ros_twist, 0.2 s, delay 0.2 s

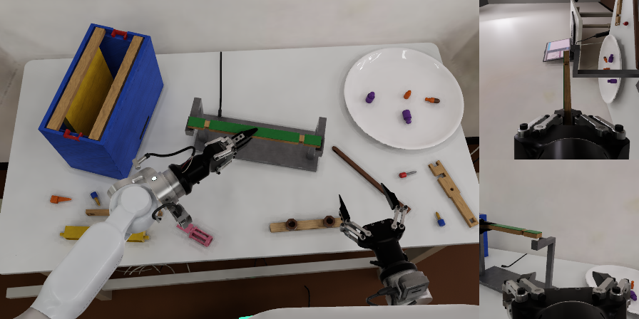R 426 -230 193, 96 21 -19, 23 -97 9, 90. L 549 -12 223, 56 -83 0, 0 0 -100, 12. Camera 108 26 1081, 40 -1 -91, -2 -100 0

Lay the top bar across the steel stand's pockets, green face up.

right_twist: {linear: {x: 0.000, y: 0.000, z: 0.000}, angular: {x: 0.00, y: 0.00, z: 0.00}}
right_gripper: {position: 0.090}
left_twist: {linear: {x: 0.000, y: 0.001, z: -0.023}, angular: {x: 0.00, y: 0.00, z: 0.00}}
left_gripper: {position: 0.000}
